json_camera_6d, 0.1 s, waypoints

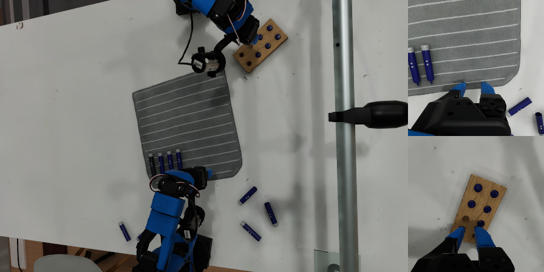R 103 -204 590, 42 1 91, 79 50 -37, 14. L 1 86 656, 34 -6 94, 94 -8 -34, 23. Camera 665, -34 6 -94
{"right": {"position": [0.103, -0.204, 0.590], "rotation": [0.456, -0.867, -0.200, 0.785, 0.497, -0.368], "gripper": 0.014}, "left": {"position": [0.001, 0.086, 0.656], "rotation": [-0.095, -0.995, -0.030, 0.936, -0.079, -0.344], "gripper": 0.023}}

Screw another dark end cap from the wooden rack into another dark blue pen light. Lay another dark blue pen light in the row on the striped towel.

{"right": {"position": [0.106, -0.209, 0.591], "rotation": [0.411, -0.892, -0.185, 0.815, 0.451, -0.364], "gripper": 0.014}, "left": {"position": [0.022, 0.097, 0.647], "rotation": [0.048, -0.996, -0.077, 0.940, 0.071, -0.334], "gripper": 0.024}}
